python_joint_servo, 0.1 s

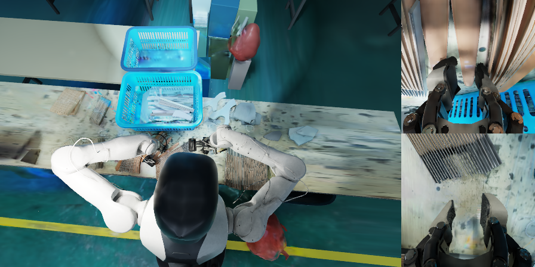R joints 18 -48 -12 -110 -2 -30 53, 354 -24 90, -4 50 -86, 99 14 3, 38. L joints 135 38 -123 -124 158 -23 34, 363 216 12, 23 -13 -97, 50 87 0, 24. Camera 77 -45 1072, 35 2 -94, 8 -100 1
right.servo_j([0.307, -0.836, -0.209, -1.912, -0.030, -0.521, 0.923])
right.gripper.move(0.038)
left.servo_j([2.365, 0.665, -2.141, -2.159, 2.752, -0.396, 0.600])
left.gripper.move(0.024)

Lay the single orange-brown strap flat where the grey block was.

left.servo_j([2.364, 0.665, -2.141, -2.159, 2.751, -0.396, 0.602])
left.gripper.move(0.022)
